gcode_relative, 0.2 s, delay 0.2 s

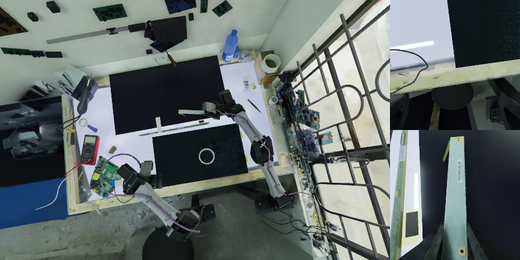R 560 73 25, 16 79 -60, 98 -18 3, 22. L 221 415 164, -1 -5 -100, -12 -99 6, 90. Camera 229 193 1252, 19 -4 -98, -17 -99 0

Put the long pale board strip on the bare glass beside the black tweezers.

T1 G91 G1 X1.6 Y1.0 Z0.4 A-0.1 B0.0 C0.0 S11.3
